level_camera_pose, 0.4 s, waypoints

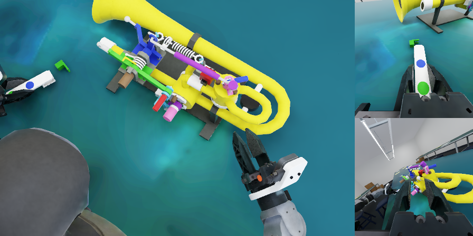R 115 764 259, -38 -15 91, 77 50 40, 26. L -332 921 430, 73 51 45, 54 -2 -84, 24. Camera 949, 0 93 36, 100 0 0
R529691315462485591577550540026 L417730357573551545554498416024

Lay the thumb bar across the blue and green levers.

R529691315462485591577549540026 L417719357574552544553496415006
